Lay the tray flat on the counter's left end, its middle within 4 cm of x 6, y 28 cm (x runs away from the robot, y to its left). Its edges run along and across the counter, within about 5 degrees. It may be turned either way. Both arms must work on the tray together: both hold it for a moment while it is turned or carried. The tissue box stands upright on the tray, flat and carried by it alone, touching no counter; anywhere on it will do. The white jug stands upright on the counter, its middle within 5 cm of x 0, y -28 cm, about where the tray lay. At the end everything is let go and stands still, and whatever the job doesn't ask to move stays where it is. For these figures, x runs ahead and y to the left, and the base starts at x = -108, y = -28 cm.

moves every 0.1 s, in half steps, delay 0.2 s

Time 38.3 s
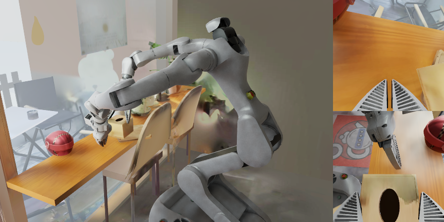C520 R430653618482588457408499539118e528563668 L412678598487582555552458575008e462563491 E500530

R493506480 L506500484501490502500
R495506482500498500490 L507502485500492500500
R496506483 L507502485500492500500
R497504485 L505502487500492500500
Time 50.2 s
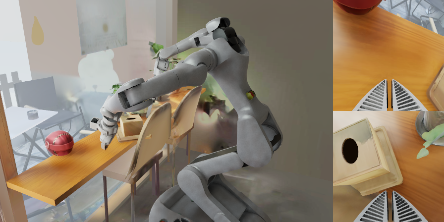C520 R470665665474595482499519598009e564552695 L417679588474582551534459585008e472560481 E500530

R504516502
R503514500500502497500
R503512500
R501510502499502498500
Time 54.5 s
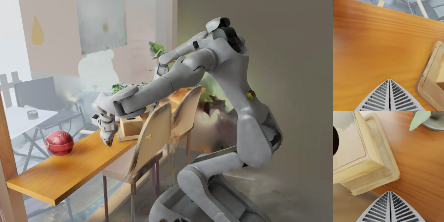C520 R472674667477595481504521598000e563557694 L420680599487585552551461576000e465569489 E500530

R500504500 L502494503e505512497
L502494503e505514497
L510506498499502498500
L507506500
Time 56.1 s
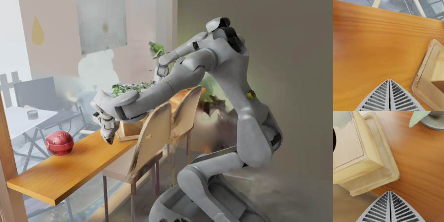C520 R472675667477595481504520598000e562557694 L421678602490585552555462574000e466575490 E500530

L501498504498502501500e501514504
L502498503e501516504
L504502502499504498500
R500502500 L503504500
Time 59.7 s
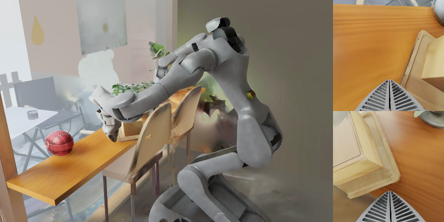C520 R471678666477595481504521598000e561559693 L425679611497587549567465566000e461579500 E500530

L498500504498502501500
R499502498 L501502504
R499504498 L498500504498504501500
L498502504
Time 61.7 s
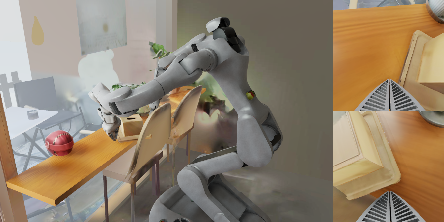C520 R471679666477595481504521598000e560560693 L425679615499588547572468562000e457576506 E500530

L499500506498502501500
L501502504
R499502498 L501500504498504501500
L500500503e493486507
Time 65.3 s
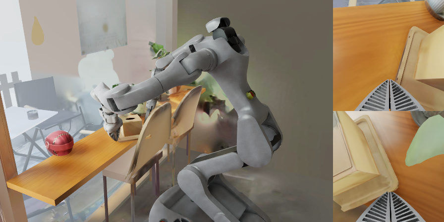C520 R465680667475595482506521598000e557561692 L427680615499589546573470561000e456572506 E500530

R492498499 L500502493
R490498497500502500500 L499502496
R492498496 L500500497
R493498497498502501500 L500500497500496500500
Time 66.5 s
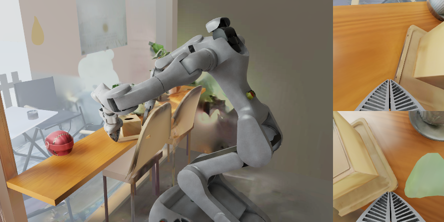C520 R462680668473595482508521598000e556562691 L427680613497589546571469563000e457572504 E500530

R495498496 L500500497
R493498497 L502500496
R492498496 L502500496500496500500
R492498496498502501500 L499500496
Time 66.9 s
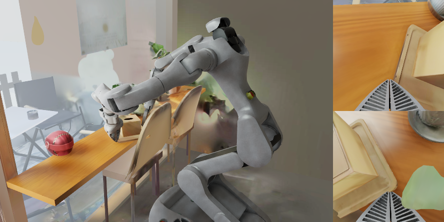C520 R461680668473595482509521597000e556562691 L427680613497589546570469564000e457572503 E500530

R492498496 L499502496
R493500497 L499502496
R492500499 L502500496
R493498497498502501500 L500500497502496499500
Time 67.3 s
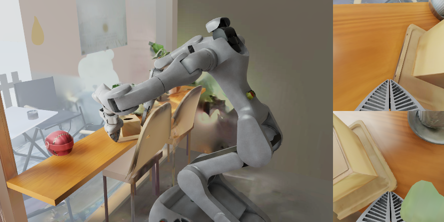C520 R460680668472594482509521597000e555562691 L427680612496589546570469565000e457572502 E500530

R492498496 L500500497
R493498497 L502502496
R493498497 L503500498
R493498497 L502500499
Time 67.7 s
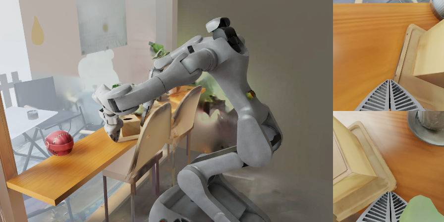C520 R459680668472594482510521597000e555562690 L427680611496588547569469565000e458571501 E500530

R492498496498502501500 L500500497
R494498495 L502500496500496500500
R493498497
R493500497500502500500 L502500496
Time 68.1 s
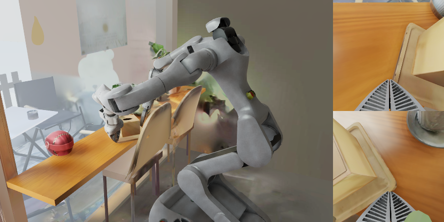C520 R459680668471594482510522597000e554563690 L428680611496588547569469566000e458571501 E500530

R493500497 L502500496
R493498497 L502500496
R492498499498502501500 L502500496500496500500
R493498497 L502502496
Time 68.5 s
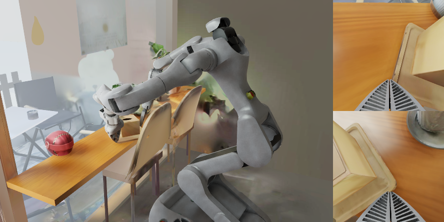C520 R458680668471594482511522597000e554563690 L428680611495588547568469566000e458571500 E500530

R492498496 L502502496
R492498496498502501500 L502502496
R492498496 L502500496
R492498496 L502500496500496500500
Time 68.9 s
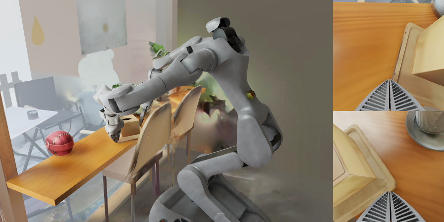C520 R457680668471594482511522597000e553563690 L428680610495588547567469567000e459571499 E500530

R493498497500502500500 L502500496
R494498495 L502502496
R492500496 L502502496
R492500496498502501500 L502502496
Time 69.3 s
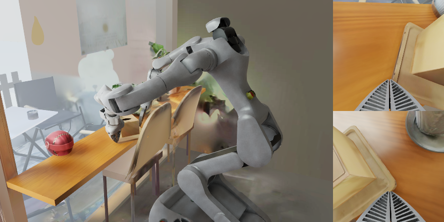C520 R456680668470594482512522597000e553563689 L428679610494588547567469568000e459571499 E500530

R495500496 L502502496502498499500
R493498497 L502500496
R492498496498502501500 L502500496500498500500
R492498496 L502500496e505510494
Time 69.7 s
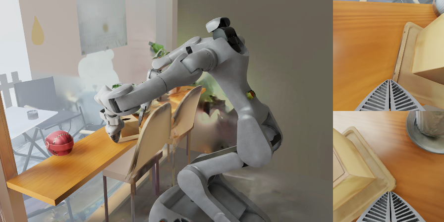C520 R455680668470594483513522597000e552564689 L428680609494588547566468568000e459571498 E500530

R492498496 L502500496500498500500e505510494
R492498496500502500500 L511510492
R494498495 L508508494499498498500
R493498497500502503500 L504502495
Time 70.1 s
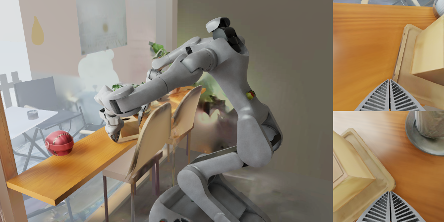C520 R454680668469594483514522597000e552564689 L428679609493588547565468569000e460571497 E500530

R492498496 L504502495
R493500497 L504502495
R493500497 L503502498
R493500497 L502500499500498500500
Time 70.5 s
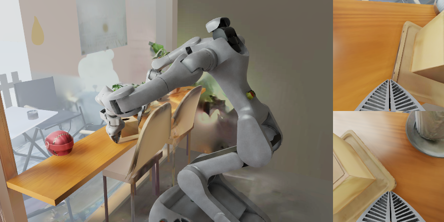C520 R452680668468593483514522596000e552564689 L429680608493588547564468570000e461571496 E500530

R495498496 L502500499
R494498495498502501500 L502500496
R494498495 L502500496500498500500
R493498497 Le507512493
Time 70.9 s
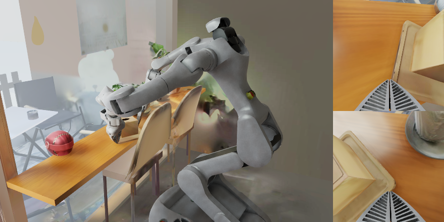C520 R452680668468593483514522596000e551564688 L429680607492588547564468570000e461571496 E500530

R495500496 L502500499e507512493
R492500496500502500500 L511512492499498498500
R494498495 L506510491
R492498496 L503504493
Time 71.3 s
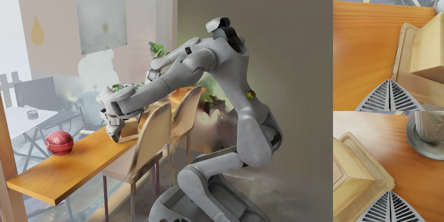C520 R451680668468593483515522596000e551565688 L429679607492588548563468570000e462572495 E500530

R492498496498502501500 L502502496
R492498496 L502500496500498500500
R492498496
R493500497 L500500497500496500500
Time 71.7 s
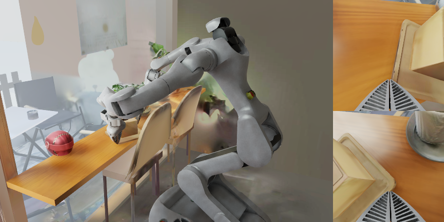C520 R450680667467593484516522596000e550565688 L430680606491588547563468571000e462572494 E500530

R494500495498502501500 L500500497
R494498495 L500500497e507512495
R494498495 L500500497e507514495
R495498496 L511512492
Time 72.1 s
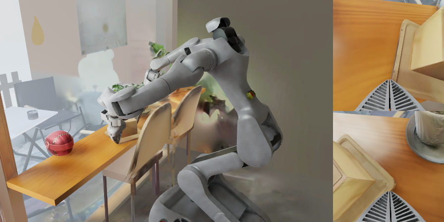C520 R449680667467593484516523596000e550565687 L429679606490588547562468572000e463572493 E500530

R495498496500502500500 L503504493
R494500495 L499500496500498500500
R492500496 L498498497
R492500496498502501500 L496498498
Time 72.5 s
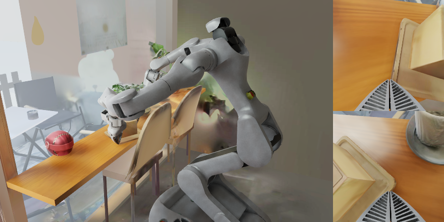C520 R448680667466593484517523596000e549565687 L431680605491588547561468572000e464573493 E500530

R492498496 L496496498501496502500
R494498495 L497496500
R492498496 L499496498e508512494
R492498496498502501500 L499496498e508514494
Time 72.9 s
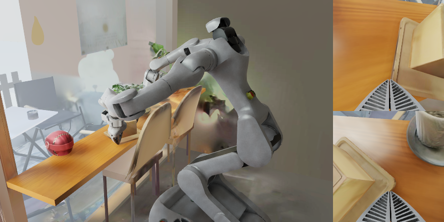C520 R447680667466593484517523596000e549566687 L431680605490588547560468573000e464573492 E500530

R494500495 L508506494
R494500495 L503506493499498498500
R495500496500502500500 L499500496
R494498495 L498498497
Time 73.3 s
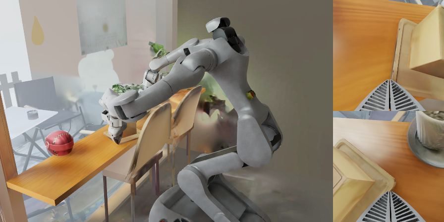C520 R446680667465592484518523596000e548566686 L431680605490587547560467573000e465575491 E500530

R492498496 L498498497500496500500
R494498495498502501500 L498496497
R495500496 L496496498e510512493
R495500496 L496496498e510514493
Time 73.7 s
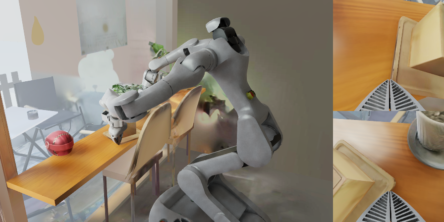C520 R445680666465592485519523596000e548566686 L432680604490588547559467574000e465575491 E500530

R494500495 L505506494
R494498495 L501504492498498501500
R495498493498502501500 L498500494
R495498493
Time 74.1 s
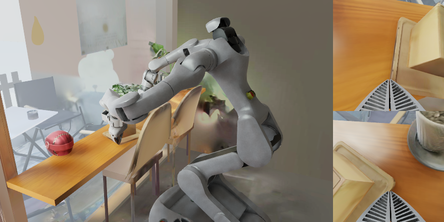C520 R444680666465592485519523595000e547566686 L432680604490588547558467574000e466576490 E500530

R494498495 L499498498
R494500495 L499496498501496502500
R494500495500502500500 L496496498e511514492
R495500493 L499496498e511518492
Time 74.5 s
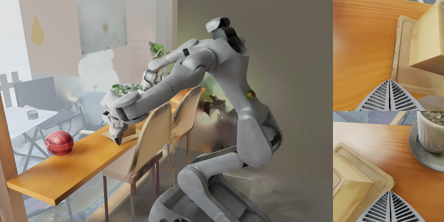C520 R443679666464592485520523595000e547567685 L432680603489588547558467575000e467576489 E500530

R494498495 L507504495
R494498495498502501500 L503504493
R494500495 L499500496500498500500
R494500495 L498498497
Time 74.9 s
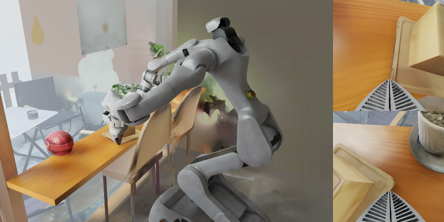C520 R442680666464592485520523595000e547567685 L433680603488587547557467576000e468577488 E500530

R495500496 L497496500
R495498496 L497494500
R494498495498502501500 L497494500501496502500e511514492
R495500493 L499496498e511516492
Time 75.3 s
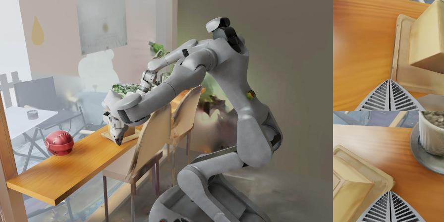C520 R441680665463592485521523595000e546567685 L433680602488588547557467576000e468577488 E500530

R494500495 L512506496
R495500493500502500500
R495500493 L496496498
R497502495 L498496497501498502500
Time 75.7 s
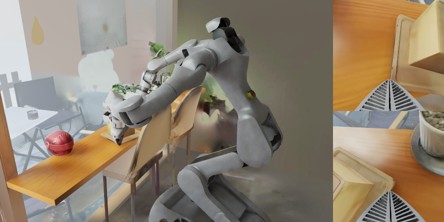C520 R440679665463592485522524595000e546567684 L433680602487587547555467577000e470579487 E500530

R495502493 L498496497
R497502495497502500500 L500500497500498500500e508512494
R500500500500500500500 L500500500
R500500500 L500500500
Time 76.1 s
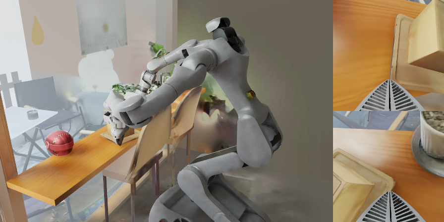C520 R439679665462591486522524595000e545568684 L433680601486587547555467577000e470579486 E500530

hold
L496496501
L496498501
hold
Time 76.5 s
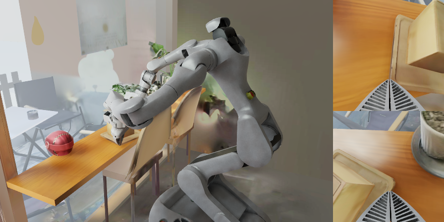C520 R439679665462591486522524594000e545568684 L434680602486587547555467577000e471580486 E500530

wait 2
R505494504 L494490495
R510486508 L490482492
R512478506498504501500 L488476496
R511472502496510501500 L487472506503502500500
R507476495495514503514 L479476515503504500514
